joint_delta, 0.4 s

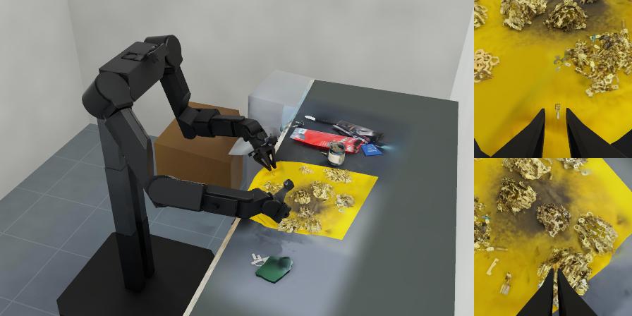R joints -48 19 35 -47 -34 47 39, 605 -135 47, 39 58 -71, 83 -56 -1, 4. L joints 11 -12 -10 95 18 -16 -59, 474 142 30, 63 -34 -70, -47 -88 0, 23. Camera 899 -1475 1213, -27 78 -56, 94 33 0

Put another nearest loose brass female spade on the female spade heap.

R503496506510514499480496 L492502493493492504516499
